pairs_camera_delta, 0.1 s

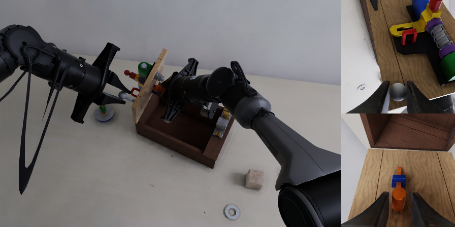R -15 -59 671, -56 -5 83, -42 88 -23, 22. L -107 -41 563, 58 27 77, 46 -89 -4, 18. Camera 697, 0 -60 -80

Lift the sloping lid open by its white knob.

R: position x=+12 y=+2 z=-14 rotation rx=-0.4 ry=+0.0 rz=+0.2 grip=-1 | L: position x=+0 y=+1 z=+0 rotation rx=-0.6 ry=+0.2 rz=+0.0 grip=-5
